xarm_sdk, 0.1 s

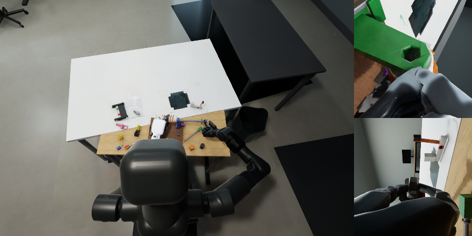R 500 -255 92, 93 36 -1, -1 -1 -100, 11, tips -22 110 162, -23 143 179, -27 98 112, -46 102 113, -63 103 107. L 514 -15 94, 55 -72 -41, 50 -10 86, 53, tips 47 101 159, 49 175 163, 42 111 102, 62 113 95, 77 117 89. Camera -27 -37 1125, 47 -3 -88, -4 -100 2
right.set_servo_cartesian([500.4, -255.2, 92.1, -90.8, -0.2, -68.8])
right.set_gripper_position(134)
right.move_thumb(-21.8, 110.1, 162.1)
right.move_index(-23.0, 143.1, 178.9)
right.move_middle(-27.0, 97.6, 111.9)
right.move_ring(-46.4, 102.4, 113.5)
right.move_little(-63.5, 102.8, 107.1)
left.set_servo_cartesian([514.4, -15.1, 94.3, 115.6, 17.8, 45.8])
left.set_gripper_position(618)
left.move_thumb(47.5, 101.0, 159.4)
left.move_index(49.4, 175.1, 162.8)
left.move_middle(42.0, 110.9, 102.5)
left.move_ring(61.7, 112.8, 95.1)
left.move_little(77.4, 117.1, 89.0)

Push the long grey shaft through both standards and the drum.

right.set_servo_cartesian([500.2, -254.7, 92.3, -90.9, -0.1, -68.5])
right.set_gripper_position(0)
right.move_thumb(-21.8, 110.0, 162.2)
right.move_index(-22.9, 142.7, 178.8)
left.set_servo_cartesian([513.3, -17.2, 94.3, 115.3, 17.5, 45.0])
left.set_gripper_position(41)
left.move_thumb(47.5, 100.3, 159.4)
left.move_index(49.5, 175.0, 162.8)
left.move_ring(61.6, 112.9, 95.0)
